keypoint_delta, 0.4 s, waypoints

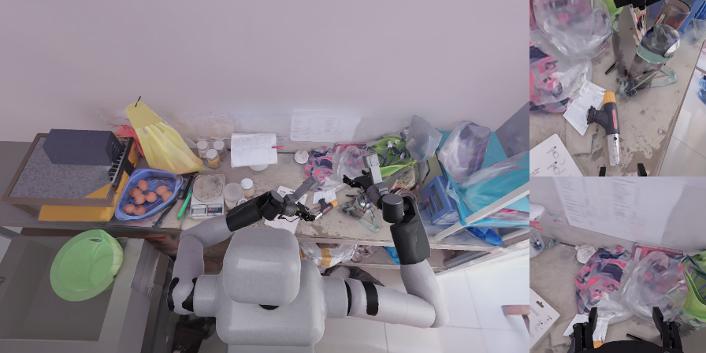R 338 957 545, -18 59 79, 97 -2 24, 70. L 167 1083 437, 61 77 18, 49 -19 -85, 41. Camera 1178, -2 87 49, 100 2 0

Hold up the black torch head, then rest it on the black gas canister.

L563563513461532518457517507
